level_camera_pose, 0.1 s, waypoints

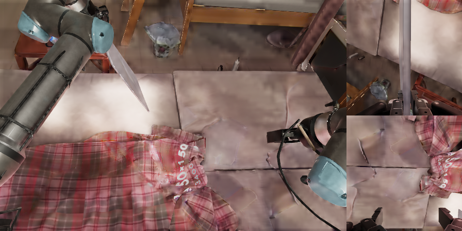R 381 576 424, -6 88 47, -99 0 -13, 87. L -182 575 820, 21 84 50, -85 41 -34, 15. Camera 993, 10 77 63, 99 -13 0
R595644356494588547401500487087 L454644455521584550415541466015

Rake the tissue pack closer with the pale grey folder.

L451647460521584550415541467000
